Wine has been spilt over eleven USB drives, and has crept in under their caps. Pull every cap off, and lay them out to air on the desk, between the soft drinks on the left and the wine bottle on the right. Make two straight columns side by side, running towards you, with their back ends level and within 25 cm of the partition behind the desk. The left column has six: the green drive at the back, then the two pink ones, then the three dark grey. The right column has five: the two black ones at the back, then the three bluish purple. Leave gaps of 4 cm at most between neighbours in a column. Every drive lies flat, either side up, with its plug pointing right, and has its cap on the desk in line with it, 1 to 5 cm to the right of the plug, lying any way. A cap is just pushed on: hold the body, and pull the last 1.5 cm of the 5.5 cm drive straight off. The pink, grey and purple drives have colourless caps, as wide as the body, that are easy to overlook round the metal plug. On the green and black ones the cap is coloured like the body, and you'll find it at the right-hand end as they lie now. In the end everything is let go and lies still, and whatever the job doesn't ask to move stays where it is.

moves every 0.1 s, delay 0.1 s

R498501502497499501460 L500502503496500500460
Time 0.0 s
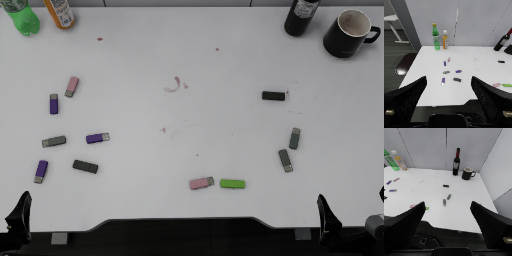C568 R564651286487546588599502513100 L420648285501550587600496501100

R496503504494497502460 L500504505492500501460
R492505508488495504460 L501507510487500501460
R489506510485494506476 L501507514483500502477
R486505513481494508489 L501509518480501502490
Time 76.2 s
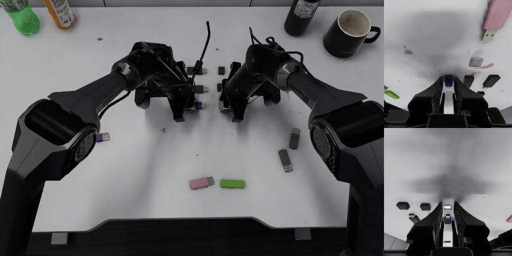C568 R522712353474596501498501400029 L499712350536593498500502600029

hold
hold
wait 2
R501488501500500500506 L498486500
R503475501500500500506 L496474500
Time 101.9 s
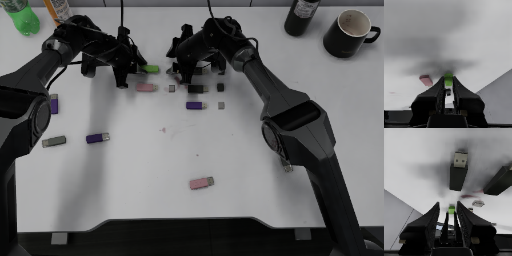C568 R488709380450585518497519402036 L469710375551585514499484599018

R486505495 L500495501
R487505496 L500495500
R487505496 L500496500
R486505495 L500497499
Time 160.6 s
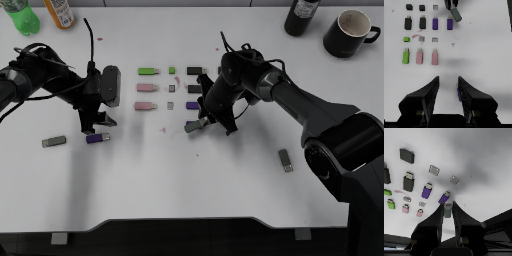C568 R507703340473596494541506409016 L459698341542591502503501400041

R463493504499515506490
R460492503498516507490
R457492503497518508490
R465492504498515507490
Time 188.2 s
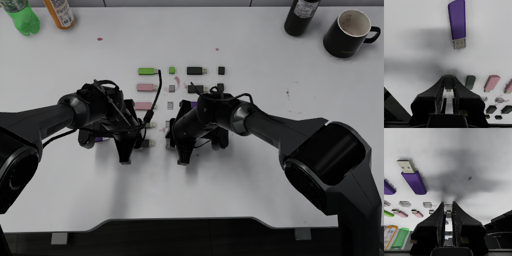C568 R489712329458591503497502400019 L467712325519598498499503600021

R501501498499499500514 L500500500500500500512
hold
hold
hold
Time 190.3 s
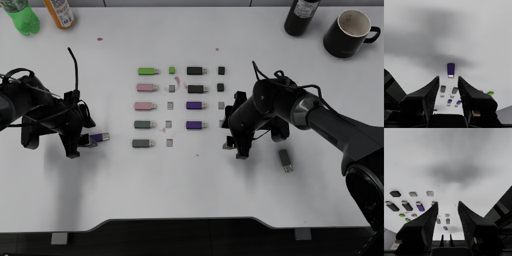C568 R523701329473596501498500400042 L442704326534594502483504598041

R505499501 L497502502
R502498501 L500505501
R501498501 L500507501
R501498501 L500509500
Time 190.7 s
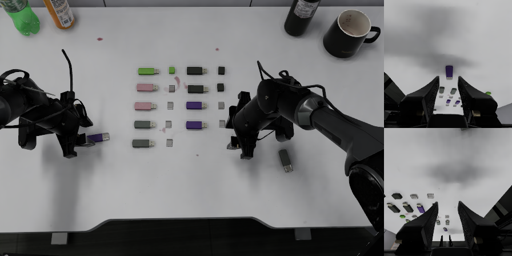C568 R524701329473596501498500400042 L441705327534594504482503598041

R501499501 L500508500
R501499501 L500505500
L500502500
hold
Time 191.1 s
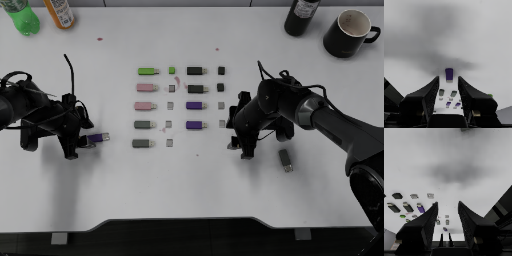C568 R524701329473596501499501400042 L441707327534594504482503598041

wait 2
L500505501
L499509501
L499510502
L499510501
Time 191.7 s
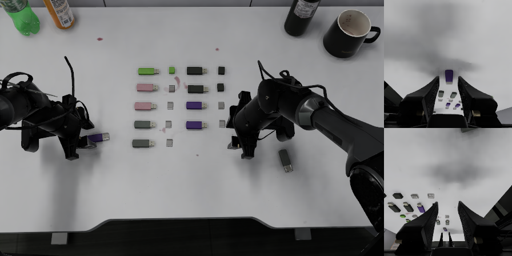C568 R525701329473596501499501400042 L441709327535594504482503598041

L500509501
L500508500
L500507500
L500504500500499500491
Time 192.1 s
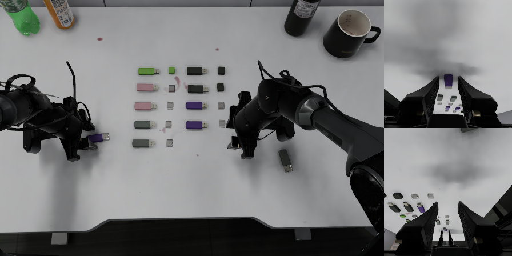C568 R525701329473596501499501400042 L440712327535594504482502598041

L500504500500499500491
L500502500500499500487
L499501500500500500491
L499501500500500501481
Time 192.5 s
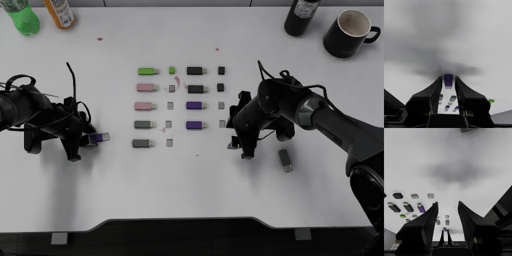C568 R525701329473596501499501400042 L441712327536593504481503598027

L499501500500500501484
L499501500500500501491
L499501500500500501491
L499501500500500501491
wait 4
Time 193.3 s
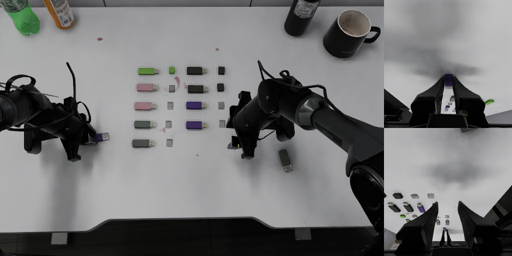C568 R525701329473596501499501400042 L441712327536593504481503598018

hold
hold
hold
L499488500
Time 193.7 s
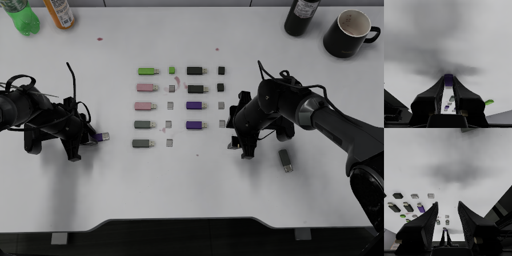C568 R525701329473596501499501400042 L441712327535593504480503598018

L499475500
L509469500500502499490
L521465501500503498490
L535473500499505498490
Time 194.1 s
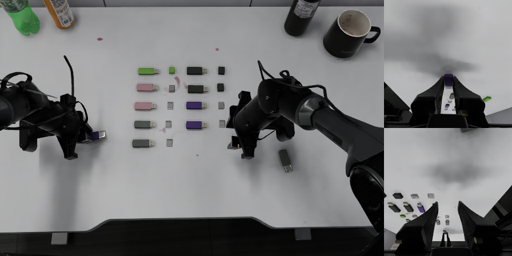C568 R525701329473596501499501400042 L440707327533594504481502598018

L543481498498506499490
L538487498499505499490
L539490498499505499490
L542492498499505498490
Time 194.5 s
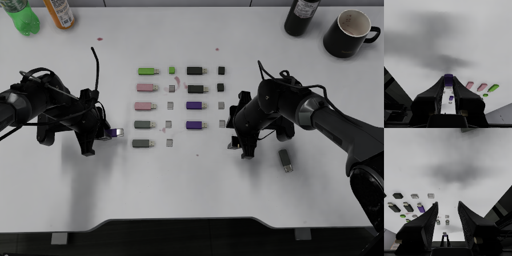C568 R525701329473596501499501400042 L452703327533595502487502599018

L545494497498505498490
L546495497498505499490
L546495497498504499490
L545494496498504499490
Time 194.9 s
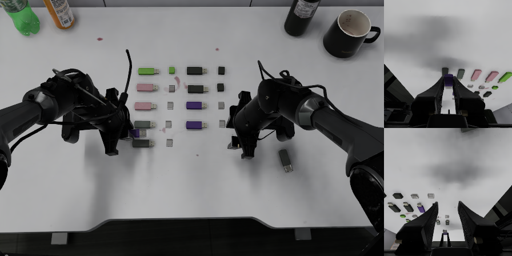C568 R525701329473596501499501400042 L465702327533594500493502600018

L545494496499503499490
L546494496499503498490
L545495496499502498490
L546496496
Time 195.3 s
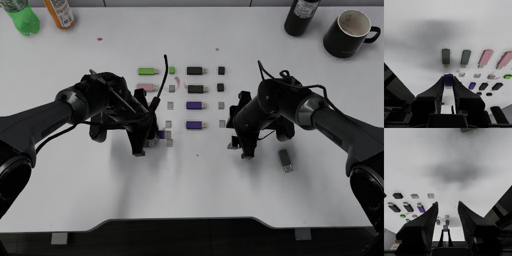C568 R525701329473596501499501400042 L479702327533594499497502600018

L546497496499501498490
L541497496
L535502497500501498490
L532508497
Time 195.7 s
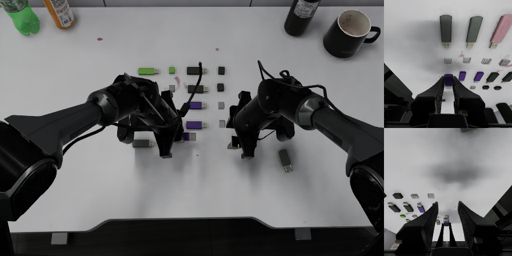C568 R525701329473596501499501400042 L493703326534594499499502600018

R489509501 L522512498
R480516500 L514512500
R476520500 L507509501
R476519501500501500500 L506506501500499497490
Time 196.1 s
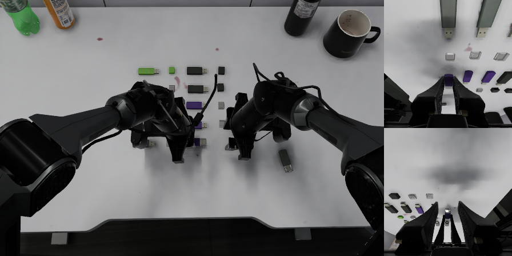C568 R522703329474597501500501400042 L498708325533595498499502600018

R479515502 L506505500500500497490
R485510502 L505502498
R487508501 L503500497
R488508501 L503498497
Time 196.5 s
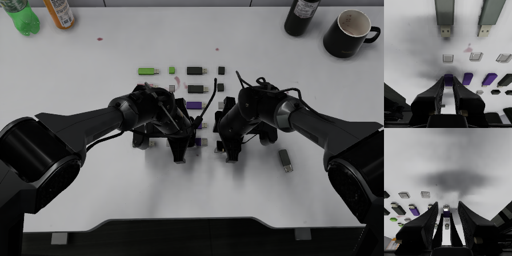C568 R517708329475597501499501400042 L499711326534594500499501600018

R487508501 L503497497
R488508501 L503497497
R488508501 L503497497
R488508500 L503497497
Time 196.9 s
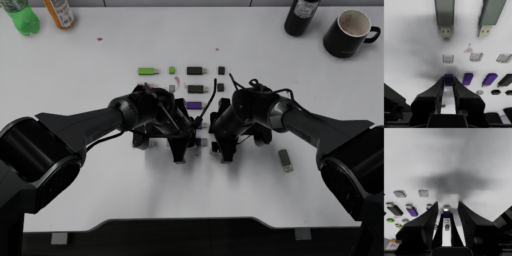C568 R515709329475597501499501400042 L499711326534594500499501600018

R488507500 L503497497
R491505500 L503498498
R493504501 L502498498
R495503501 L501498499
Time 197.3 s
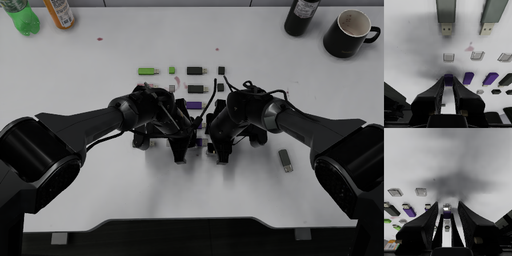C568 R513711329475597501500501400042 L499711326535594499499501600018

R495503500 L501498499
R495503500 L501498499
R495503500 L501498500
R495503500 L501498499
R495503500
R495503500
R496502500
R498501500
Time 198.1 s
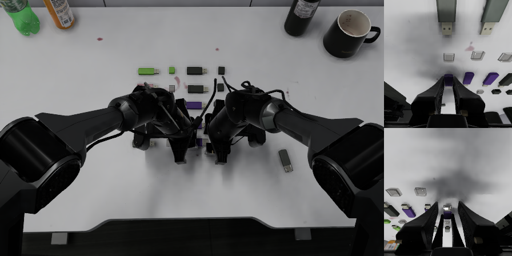C568 R512711329475597501499501400042 L499711326535594499499501600018

hold
hold
hold
R499500500500500500467
R499500500500500500467
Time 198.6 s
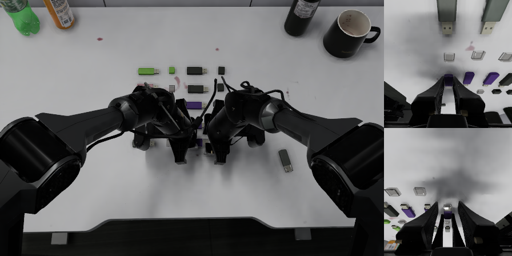C568 R512712329475597501499501400036 L500711325535594499499501600018

R500500500500500500481
R500500500500500500493
R500500500500500500493
R500500500499500500493
R502500500
R505500500
R508500500
R510500499
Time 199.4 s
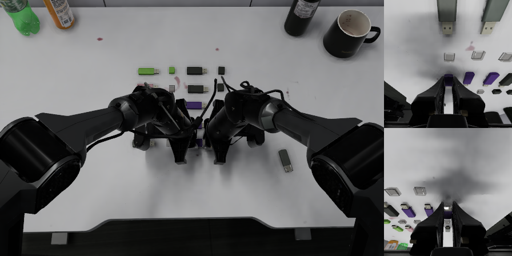C568 R512712329474597501499501400017 L500711325535594499499501600018

R514500499
R517500499
R521502499 L500501500
R524503499 L499502501
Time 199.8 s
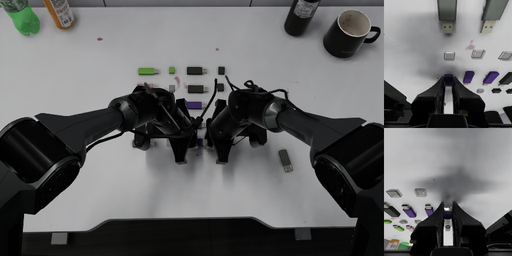C568 R513711329473596501498500400017 L500710325535594499499501600018

R520502499 L499502501
R517502499 L499504501
R514501498 L499505501
R513501497 L499506501
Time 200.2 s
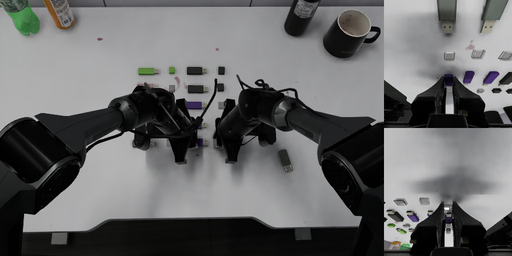C568 R518712330474597501498500400017 L500710325535594499499501600018

R512503497 L498509501
R511504497 L498511501
R510502497 L498509501
R509500496 L497507500
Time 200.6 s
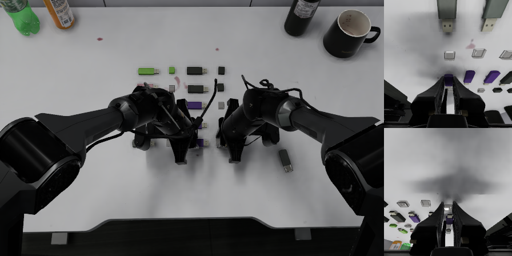C568 R520712330473596501498501400017 L500710325536593499500501600019

R508501496 L497507501
R507501496 L497507501
R507501496 L497507501
R507501496 L497507501
R507501496 L497507501
R507501496 L498507501
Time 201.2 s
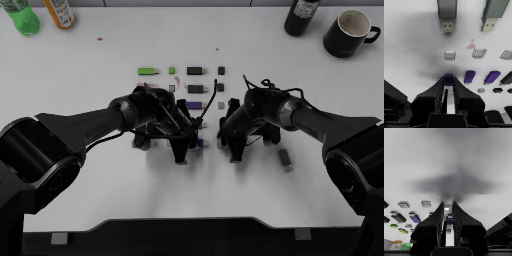C568 R520712330473596501498501400017 L500710325536593498500502600019

R507501496 L498505501
R505501497 L499503501
R503501498 L499502501
R502500498 L499502501
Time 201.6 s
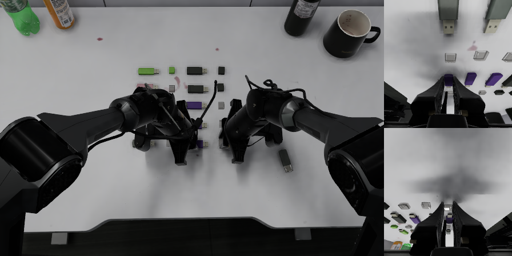C568 R521712329473596501498500400017 L500711325535594498500502600019

R502500498 L499502501
R502501499 L499502501
R501500499 L499502501
hold
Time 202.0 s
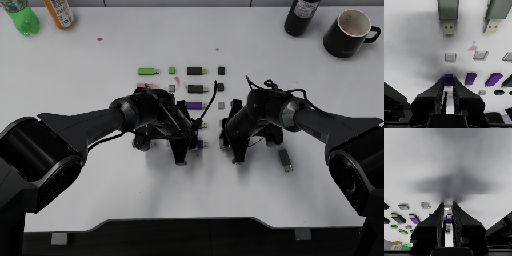C568 R522712329473596501498500400017 L500712325535594498500502600019

hold
hold
hold
R501501500500499499520 L500500500500500500518
R501501500501500499520 L500500500500500500518
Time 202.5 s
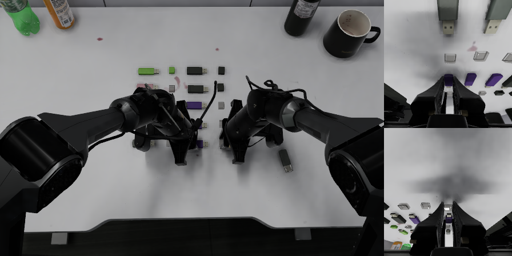C568 R522712329474596501498500400020 L500712325535594498500502600021

R500500500501500499513 L500500500500500500512
hold
hold
hold
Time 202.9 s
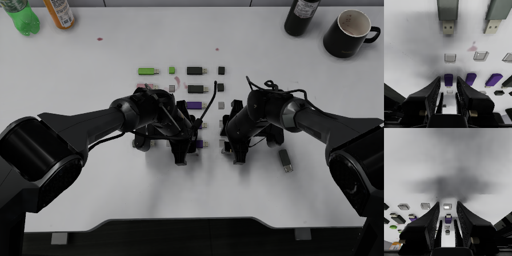C568 R522712329474597501499501400036 L500712325535594498500502600036

hold
R502488500 L497487500499500500506
R504475500 L495475500499500500506
R507469499501497500506 L487468498
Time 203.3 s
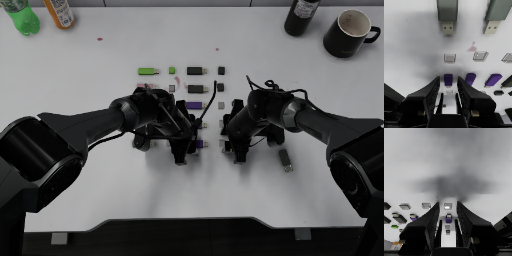C568 R523710329475597502498501400036 L499711325535594498499502600040

R509470497502493499506 L480466495499502499500
R511479498504488498500 L469475492498504498500
R512487498506485497500 L462486487497506497500
R509493498505487498500 L470492488497505497500
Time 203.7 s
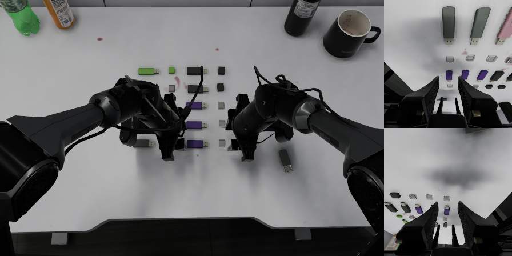C568 R525702329476597503506505400042 L492703324536593497501503600041

R510497495504486497500 L471494488498504496500
R511498496505484497500 L469493488498503495500
R511498496506484497500 L469493488499503495500
R512498497506483497500 L467494488500502494500
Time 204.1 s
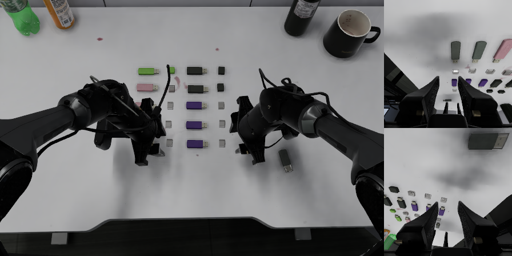C568 R528701327478598504522509403042 L480703321538592493504505600041

R512499497507482497500 L465494487500501493500
R511498499507484497500 L468494488500501493500
R511498498507483497500 L467494489501499493500
R512498498508481496500 L466494488502498493500
